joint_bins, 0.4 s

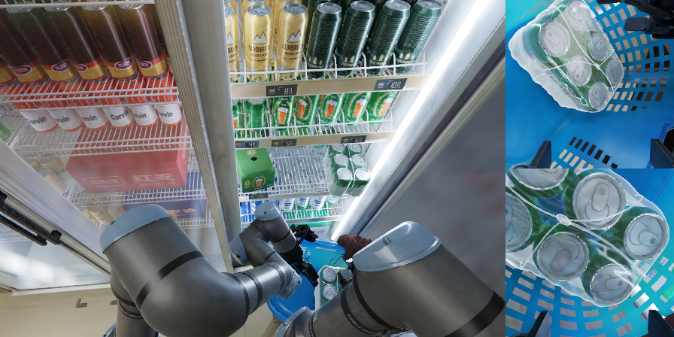R joints 33 -74 156 -184 -79 188, 327 -385 -142, 26 -6 -96, 88 44 21, 87. L joints 43 -64 122 -150 -131 2, 310 -189 -67, -46 -48 -75, -59 -46 66, 87. Camera 73 2 890, 60 0 -80, -1 -100 0

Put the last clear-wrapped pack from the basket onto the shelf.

128 151 128 105 128 128 254 128 128 128 128 128 128 255
